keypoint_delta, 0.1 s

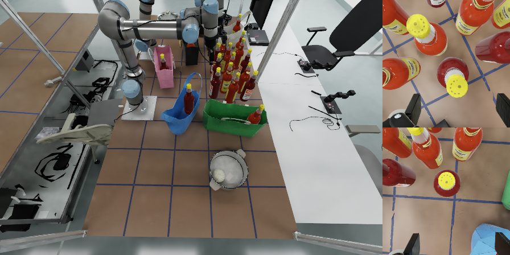R 132 644 891, 11 99 2, 6 1 -100, 87. L 223 694 1215, 15 98 -8, -47 0 -88, 87. Camera 1007, 1 86 50, 100 -1 0

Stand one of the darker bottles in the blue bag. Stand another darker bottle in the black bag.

R509533494534485524563493518 L500500500499500500499500500
